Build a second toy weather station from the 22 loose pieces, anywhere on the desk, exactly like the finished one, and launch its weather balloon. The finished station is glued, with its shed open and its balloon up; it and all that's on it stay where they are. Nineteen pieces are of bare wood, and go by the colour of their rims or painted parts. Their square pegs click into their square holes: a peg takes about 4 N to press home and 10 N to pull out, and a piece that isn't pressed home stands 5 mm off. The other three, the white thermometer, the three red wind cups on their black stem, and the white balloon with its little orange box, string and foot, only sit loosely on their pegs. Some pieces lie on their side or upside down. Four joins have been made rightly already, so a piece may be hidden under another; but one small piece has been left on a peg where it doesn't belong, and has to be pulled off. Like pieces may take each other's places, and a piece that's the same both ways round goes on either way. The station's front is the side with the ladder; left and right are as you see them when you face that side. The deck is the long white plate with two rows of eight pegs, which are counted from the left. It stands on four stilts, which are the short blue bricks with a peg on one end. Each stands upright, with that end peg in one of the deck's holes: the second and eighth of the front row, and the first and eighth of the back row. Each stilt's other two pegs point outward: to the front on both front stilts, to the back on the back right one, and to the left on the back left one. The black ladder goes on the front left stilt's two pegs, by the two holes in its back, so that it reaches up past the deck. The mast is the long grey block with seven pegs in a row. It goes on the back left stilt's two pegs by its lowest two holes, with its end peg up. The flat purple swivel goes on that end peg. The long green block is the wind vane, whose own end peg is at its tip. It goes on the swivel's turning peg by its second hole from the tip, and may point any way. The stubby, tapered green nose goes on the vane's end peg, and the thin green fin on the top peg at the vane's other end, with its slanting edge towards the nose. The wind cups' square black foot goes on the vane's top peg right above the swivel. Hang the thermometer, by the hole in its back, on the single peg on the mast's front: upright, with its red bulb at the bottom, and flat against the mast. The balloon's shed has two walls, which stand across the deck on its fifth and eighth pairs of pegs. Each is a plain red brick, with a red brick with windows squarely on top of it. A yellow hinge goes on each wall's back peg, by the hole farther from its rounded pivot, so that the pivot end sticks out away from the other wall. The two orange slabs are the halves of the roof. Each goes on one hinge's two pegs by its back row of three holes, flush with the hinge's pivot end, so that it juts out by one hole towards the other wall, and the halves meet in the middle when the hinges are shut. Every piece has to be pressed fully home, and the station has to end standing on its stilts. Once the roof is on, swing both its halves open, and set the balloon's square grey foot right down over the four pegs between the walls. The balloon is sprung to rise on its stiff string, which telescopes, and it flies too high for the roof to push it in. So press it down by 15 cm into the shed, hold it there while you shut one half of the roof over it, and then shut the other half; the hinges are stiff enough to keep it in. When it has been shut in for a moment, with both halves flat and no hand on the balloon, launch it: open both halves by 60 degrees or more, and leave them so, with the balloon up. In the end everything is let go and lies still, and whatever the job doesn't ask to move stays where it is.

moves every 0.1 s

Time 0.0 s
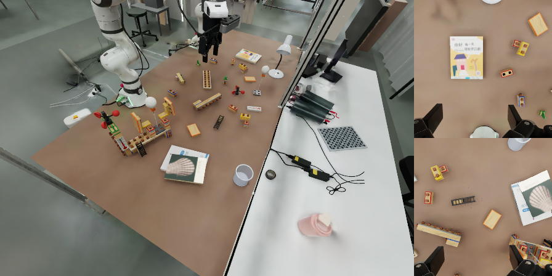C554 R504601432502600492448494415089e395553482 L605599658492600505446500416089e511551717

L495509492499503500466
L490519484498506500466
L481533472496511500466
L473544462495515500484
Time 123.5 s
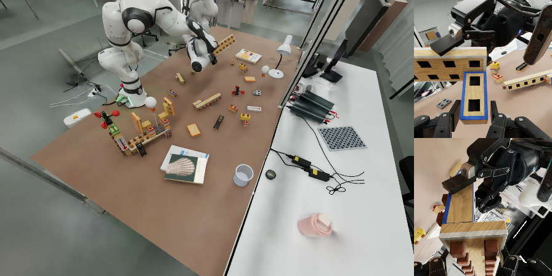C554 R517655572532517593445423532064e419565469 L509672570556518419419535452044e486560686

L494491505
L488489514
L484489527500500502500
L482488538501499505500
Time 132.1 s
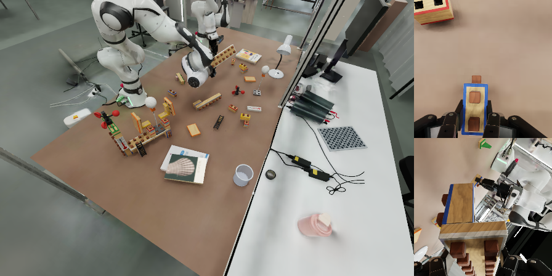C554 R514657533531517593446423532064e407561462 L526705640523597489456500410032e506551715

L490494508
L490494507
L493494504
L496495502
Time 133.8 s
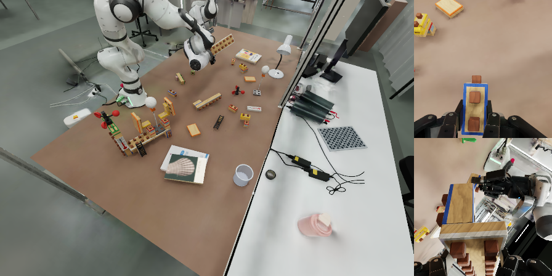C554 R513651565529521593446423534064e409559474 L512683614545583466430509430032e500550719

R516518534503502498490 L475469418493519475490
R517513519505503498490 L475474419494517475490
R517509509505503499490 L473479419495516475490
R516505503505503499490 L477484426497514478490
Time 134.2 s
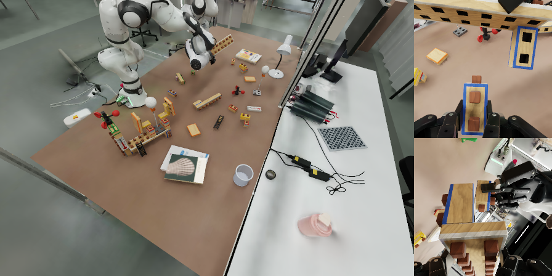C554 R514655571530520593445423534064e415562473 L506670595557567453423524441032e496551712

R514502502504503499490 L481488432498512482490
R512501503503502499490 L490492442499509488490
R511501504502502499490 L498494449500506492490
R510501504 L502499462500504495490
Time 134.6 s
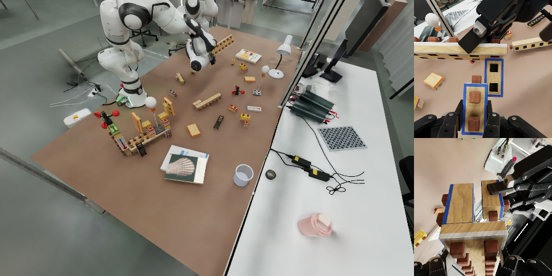C554 R515655571530519594446423533064e416563471 L502664582561560448422532446032e493552705

R510501504 L502504472500503497490
R510501504 L502510480500503498490
R510501504 L501512484501503498490
R510501504 L501513484501503498490
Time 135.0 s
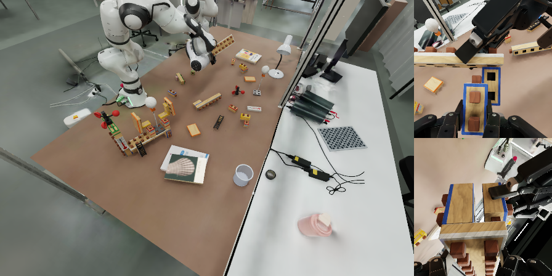C554 R516655571531519593445423533064e416563471 L503663580561559448422532446032e492552704

R509502504 L500513484501503498490
R506502503 L500513484
R504502502 L500513484
R502501500 L500513484
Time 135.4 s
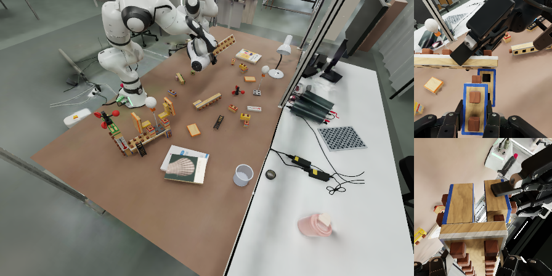C554 R517655572531517593445423533064e418564470 L503663580561559448422533446032e492553703

L500513484
L501513486
L501512489
L500510493
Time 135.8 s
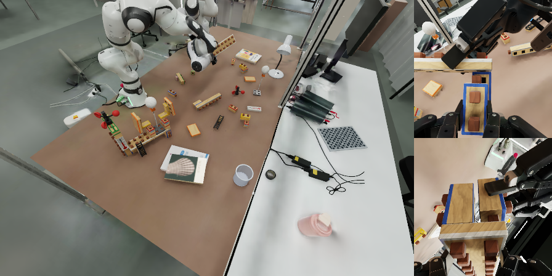C554 R517655572532517593446423533064e419565470 L503664577562558447422535448032e491554700

L499507496
L498504498
L499503499
L499503499
L499504500
L499504500
L499504500
L499504500
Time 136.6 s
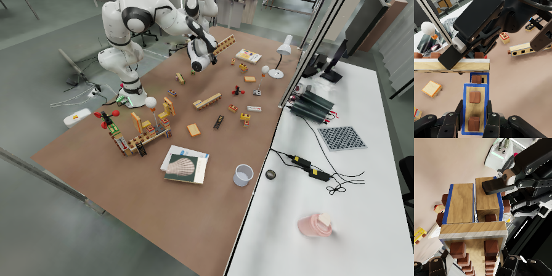C554 R517655572532517593445423533064e419565470 L503665576562558447422535448032e491554699

L499504500
L499504500
L500503501
L500503502
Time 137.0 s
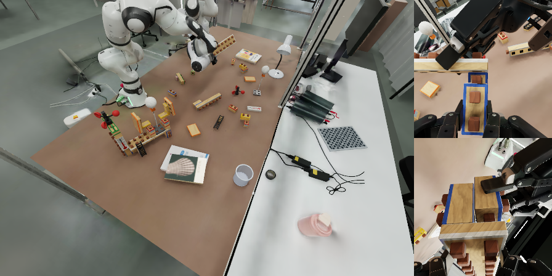C554 R517655572532517593445423533064e419565470 L503665576561559447422535449032e491554699

L500502502
L499502502
L499502502
L499502502
L500502502
L500501502
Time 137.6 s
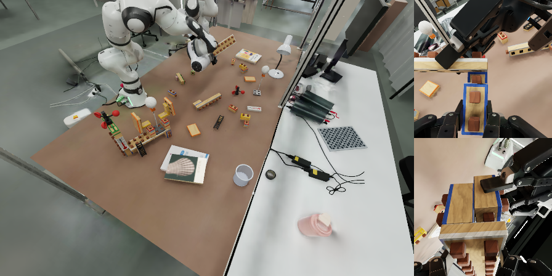C554 R517655572532517593445423533064e419565470 L503666576561559447422534448032e491554699

L500501502
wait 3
L500500500500500502490
L500499497
L501499498
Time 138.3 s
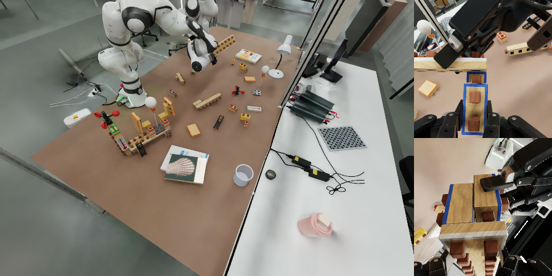C554 R517656572532517593445423533064e419565470 L503666575560559446421533448032e491554699

L502498498
L502497498
L502497498
L502497497
L502496497
L502496496
L503495495
L503495495
L503495495
L502495495
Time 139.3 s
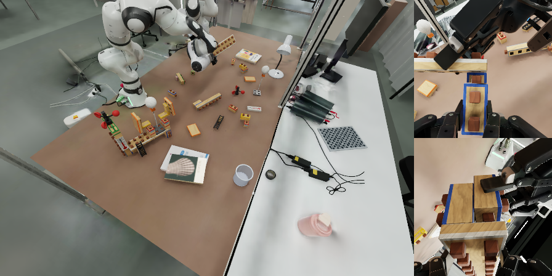C554 R518656571532517593445423533064e419565470 L503666575560559446421533448032e491554699

L502495495
L502496496
L501497497
L501498498
L501498498
L501498498
L501498498
L501497498
L501497498
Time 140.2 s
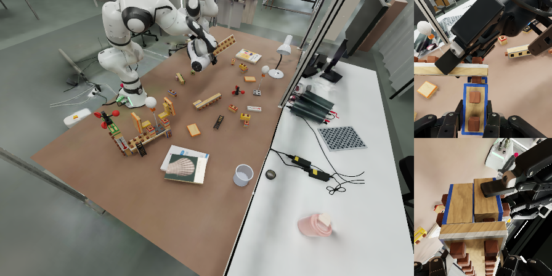C554 R518655572532517593445423533064e419565470 L503665574560559446421532448032e491554699

L500498499
L499498499
L499498499
L499498499
L499499499
L498499499
L498499498
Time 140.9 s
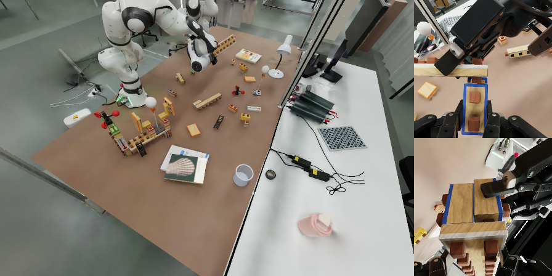C554 R518655572532517593445423533064e419565470 L504664574560559446421533448032e491554699

L498500498
L499500498
L499500498
L500500498
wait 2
L500499498
L500498498
L500498497
L500498497
L500499498
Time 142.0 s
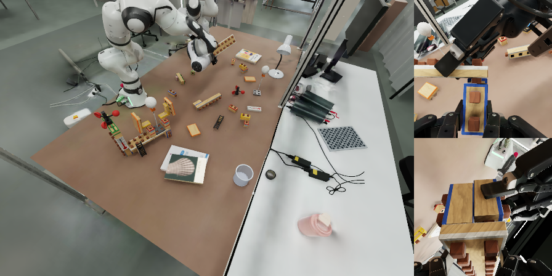C554 R518655571532517593445423533064e419565470 L504664573560559446421533448032e492554699

L499499498
hold
hold
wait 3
R500501500 L500499497
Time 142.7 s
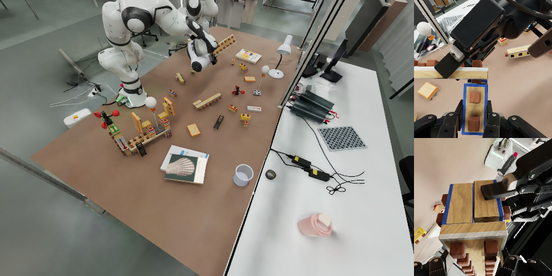C554 R518655572532517593445423532064e419565470 L504664573560560447421533448032e492554699

R501500500 L502497495
R500502502 L502495493499499500490
R498503505 L502493491
R498503505 L502493491
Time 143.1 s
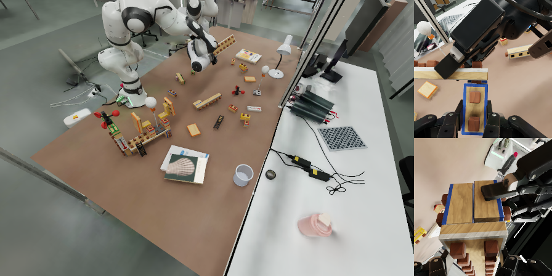C554 R518655571532517593446423533064e419565470 L504663573560560447421532448032e491554698

R497504507500499500490 L503492490
R496505509 L503491489499501499490
R495506510 L503490488499499498490
R495507511500498500490 L503489487500497498490
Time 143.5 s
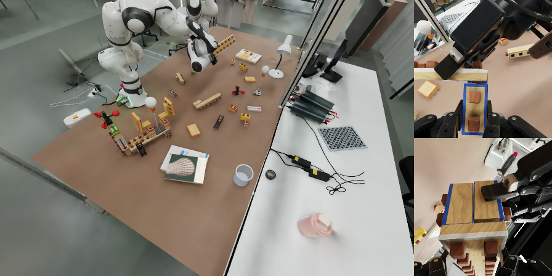C554 R518655572532517593446422532064e419565470 L504663573560561448421532447032e491554698

R495506511 L503489486499496498490
R495506511 L503489487497496497490
R495506512 L503489487495500499490
R494505512 L503489488493503501490
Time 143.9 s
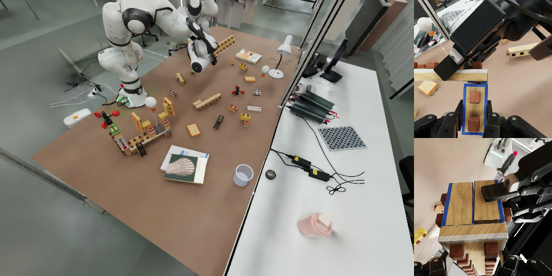C554 R518656571532516593446422532064e419565469 L504664572560562450422531446032e491555697

R494505512 L503489489493504500490
R494505512 L504489489494505499490
R494504513 L503489492496503497490
R494504514499497499490 L503488492497501497490
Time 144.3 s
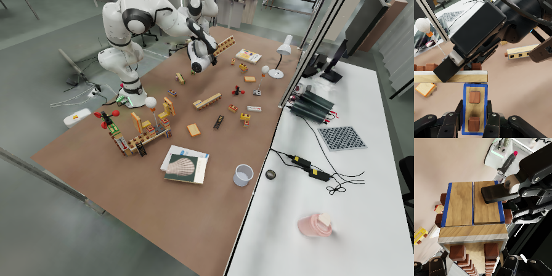C554 R518656571532516593447422532064e419565469 L504664571559562448421530446032e491555697

R494504514499497499490 L502488493497501497490
R494504514499497499490 L502488493497501497490
R494504514499497499490 L503488493497501497490
R494504514499497499490 L502488493497501497490
R494504514499497499490 L502488493497501497490
R494504514499497499490 L502488493497501497490
R494504514499497499490 L503488493497501497490
R494504513499497499490 L502488493497501497490
R494504514499497499490 L502488493497501497490
R494504514499497499490 L502488493497501497490
R494504513499497499490 L503488493497501497490
R494504513499497499490 L502488493497501497490
R494504513499497499490 L502488493497501497490
R495503510499498499490 L502491494498501498490
R497502507 L501494496
R498501504500499500490 L501496497499500499490
R499501504 L501496498
R500500501 L500498499
R501499499 L500500501500500500490
R502498496 L499502503
R502497496 L499502503
R502497496 L499502503
R502498496 L499502503
R502498496 L499502503
R502498496 L499502503
R502498496 L499502503
R502498496 L499502503
R502498496 L499502504
R502498496 L499502504
R503498496 L500503504
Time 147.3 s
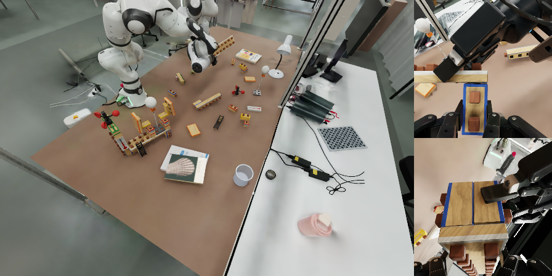C554 R518656571531516594447421531064e419565469 L504663571559562448421530446032e491555697

R503498497 L500503504
R503498497 L500503504
R503498497 L500503504
R503498497 L500503504
R503498497 L500503504
R503498497 L500503504
R502499498 L500501502
R501500500500500500490 L500500500
L500500500500500500514
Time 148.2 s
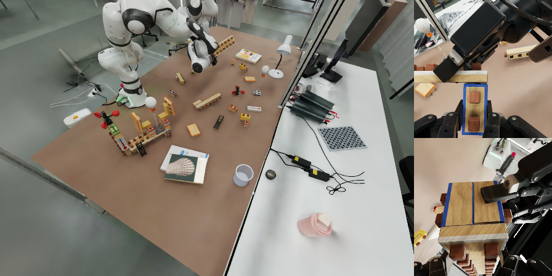C554 R518656571531516594447421531064e419565469 L504663571559562448421530446032e491555697

L500500500500500500513
L500500500500500500513
L500499499500500500507
R498503501 L500497498
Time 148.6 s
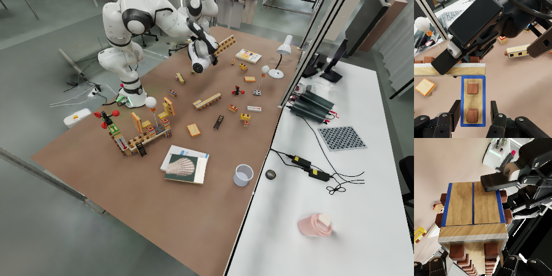C554 R519655570531515594446421531064e419565469 L504664572559562448421530446045e491555697

R496504503 L500496497
R496504503 L500496497
R496504503 L500496497
R496504503 L500496497
R496504503 L500496497
R496504503 L500496497
R496504502 L494489503
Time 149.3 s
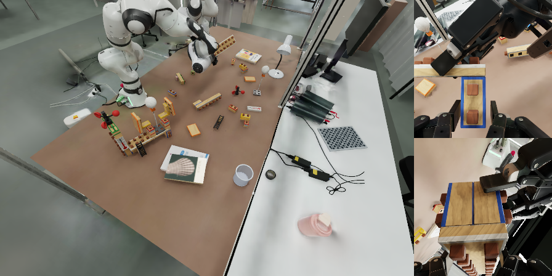C554 R518655571531515594447421530064e419565469 L504664572559562448421530446044e491554697

R497504501 L488483508
R499503500 L483473513
R500502499 L482464519
R500502499 L488448521
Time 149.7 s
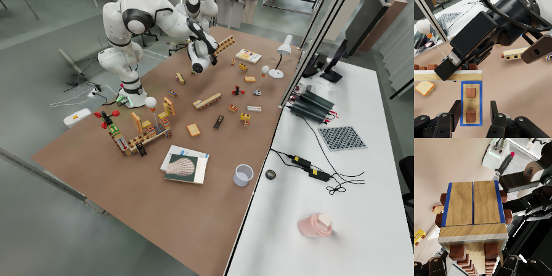C554 R518655571531515594447421530064e420565469 L499658572558562447421529446044e492553701

R500502499 L494435522502500500500
R500502499 L516439537506500505500
R500502499 L535447551511500510500
R500502499 L552467564514500514500
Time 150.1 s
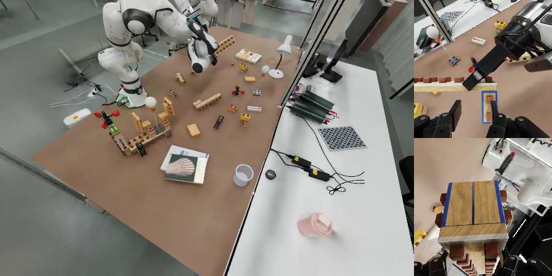C554 R518656571531516594447421531064e420565469 L502641579555568452420528447044e496551715

L560483572516500517500
R503500496495500496490 L555496570515501517500
R507499493491500492490 L546503564513502517500
R512497489484499485490 L533506553511502514500e517508550
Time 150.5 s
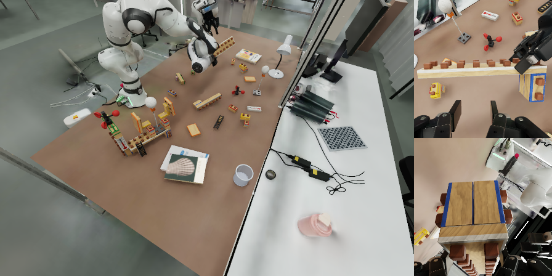C554 R518657569532519593445424534064e419565470 L520638596543583464416522450044e505551733

R516493485479499480490 L523507544509502512500e512508539
R520491482474497476490 L506506525508504504540
R521490481471496474490 L491505509508507498540
R520490481469495474490 L478508496511510492540
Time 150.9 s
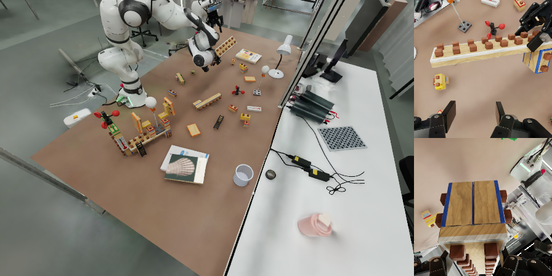C554 R524656564535533588430448548064e415561475 L524639603539586468413522455065e507552739

R518490481469494474490 L470511488514513488526
R512491483469493475490 L468520480517515484513
R507491484469492475490 L470528474519516481500
R500492485469490476490 L476534472519516480500
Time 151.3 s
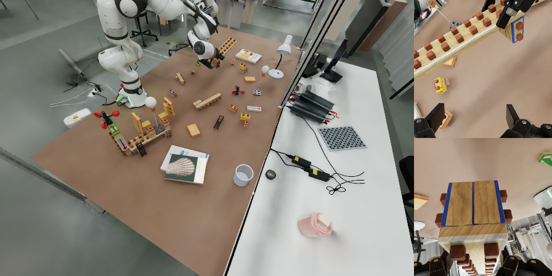C554 R527655560539550577417482553064e409557484 L514644600545585474412538473085e503550730

R494493486468489477490 L482536473519515480500
R486495487467488478490 L490535476516513482500
R480497488466488479490 L497532478514511485500
R474497489466487480490 L506526482509507489500
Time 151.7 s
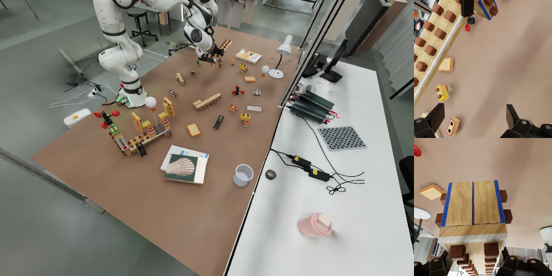C554 R525653558543562565411516543064e400554494 L509657594554582480416554491085e497550714

R471497490465487480490 L513520486506504492500
R469497490465486481490 L513510489503503495500
R469497489465486482490 L511502492501502496500
R471496489468486485490 L508497492500502497500
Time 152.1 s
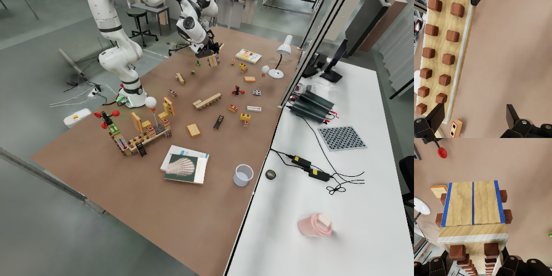C554 R516653558546573550412542521064e387552506 L511661593557580483418557494085e495551708

R475496488470487487490 L506496493
R480495488475489489490 L505496493
R484496489479491491490 L505497494
R491496491486495494490 L505497494
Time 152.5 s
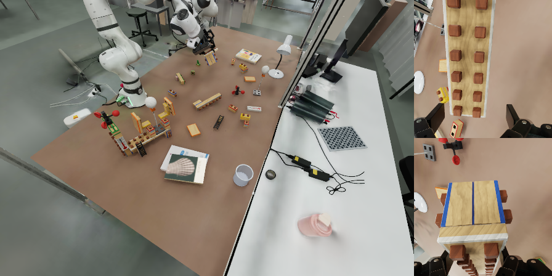C554 R510653556549579538415553500064e375554515 L511661593557580483418557494085e495551708

R496496492491497496490 L505497494
R499496493495499497490 L505497494
R501497494498500498490 L505497494
R502497495 L505498495
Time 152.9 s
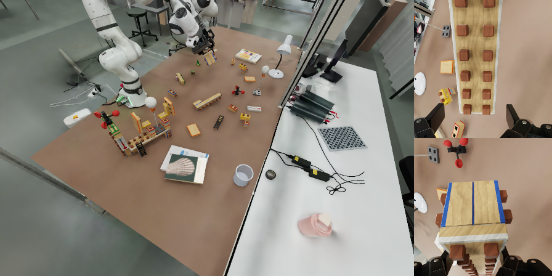C554 R508653555550580535416554496064e372555517 L511660592558580482419558495085e495551708

R502497496 L503500497
R502496496 L502501498
R502496497
R502496497
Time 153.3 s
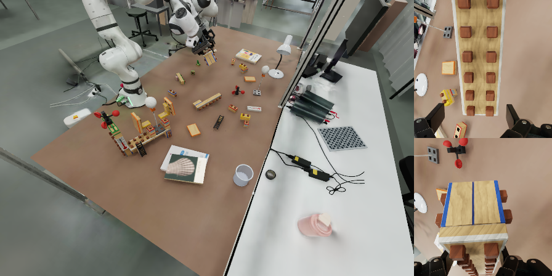C554 R508653555550580535416554496064e372555517 L512660591558579482419559495085e495551708

R502496497
R502496497
R502496497
R502496497
R501497498
R501497498
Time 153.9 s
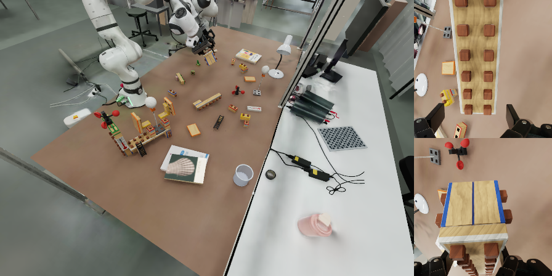C554 R509653555551579534416555496064e372555517 L512660591558579482419559496085e495552707

R500497499
R500497499
R500497499
R500498499
R500498499
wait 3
L505505499
L509511498
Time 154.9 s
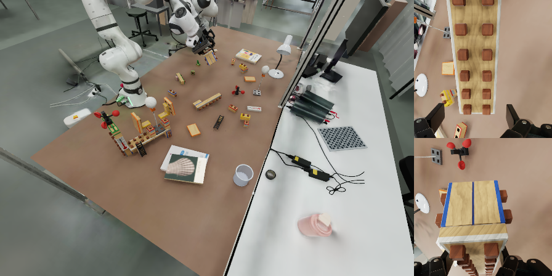C554 R509652555551579534417555496064e372555517 L513661591559579482419559496085e495552707

L512516497
L513518497
L510517499
L509514499
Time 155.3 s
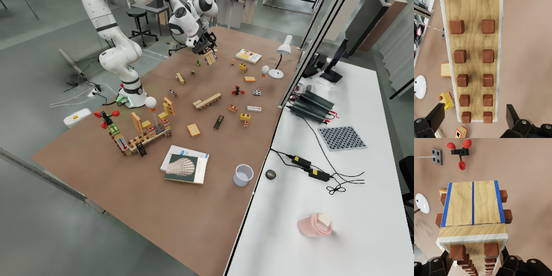C554 R509652554551579534417556496064e372555517 L516665590559579482419559497085e495552704

L508511500
L508510500
L508509500
L507509500
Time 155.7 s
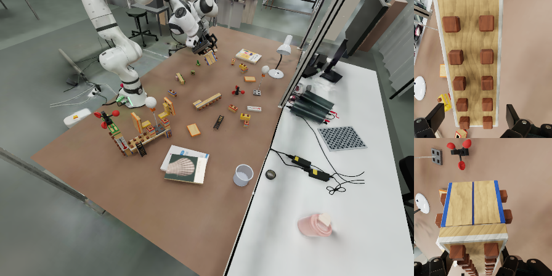C554 R509652554551579534417555496064e372555517 L517667589559579482420559498085e494553702

L506507501
L505506501
L504505502
L503503502
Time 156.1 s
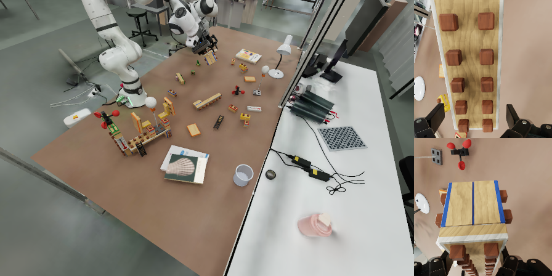C554 R509652554551579534417555496064e372555517 L518668589559579482420559498085e494553701

L502502502
L502502502
L502502502498499502460
L503503502498499502460
L503503502498499501460
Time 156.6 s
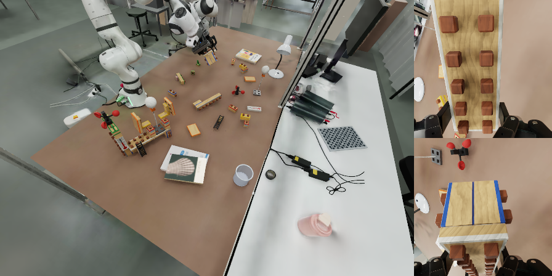C554 R509652554551579534417555496064e372555517 L518668588558579481419559498066e494553701

L504503503499498501460
L503503504499498501460
L503503504499498501460
L503503504499498501460
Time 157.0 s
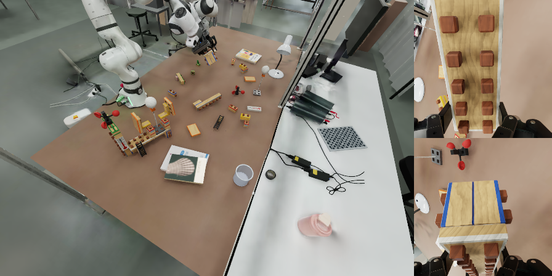C554 R509652554551579534417555496064e372555517 L518668588558579481419559498064e494553701

L503503504
L503503504
L503503504
L503503504
L503503504
L503502504
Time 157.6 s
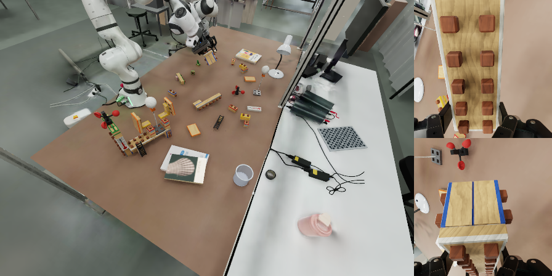C554 R509652554551579534417555496064e372555517 L518669588558579481419559497064e495553701

L503502504
L503501504
L502501505
L502500505
L502500505
L501500502
R501500499 L500500500500500500490
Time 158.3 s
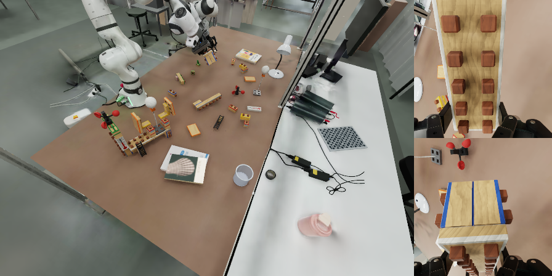C554 R509652554551579534417555496064e372555517 L518669588558579481419558497064e495553701

R501500499500500500515
R501500499500500500515
R500500499500500500515
R500500499500500500510
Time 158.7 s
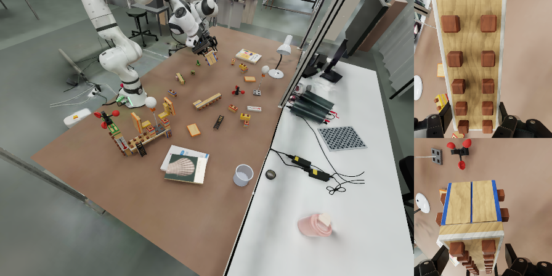C554 R509652554551579534417556496079e372555518 L519670589558580482419558496064e495553701

L497497497
R500502499 L495495496
R499503499 L495494496
R499503499 L496494497
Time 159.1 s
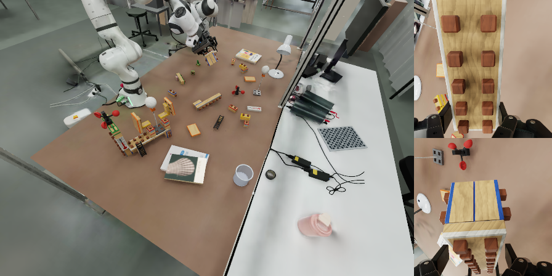C554 R509651554552579534417556496079e371555518 L519670589557580481418558496064e495553701

R499503499 L497494497
R499504499 L498494497
R499504500 L498494497
R496499498 L498494497
R493495496 L498494497
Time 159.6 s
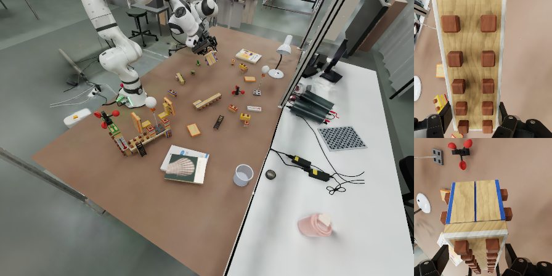C554 R509651554551579534417556496079e370555518 L519670589557580481418558496064e495553701

R488487492 L498495498
R484481488 L499495499
R479478485 L500497500
R476477483 L501497501
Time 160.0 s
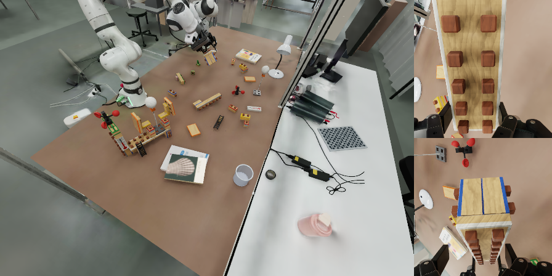C554 R506644553551578537417556495079e363557519 L518669588557580480418558496064e495553701

R470486478495499503476 L501498501
R465496474494497506476 L501498501
R455505464492493510477 L501498501
R447510457490491513493 L501498501
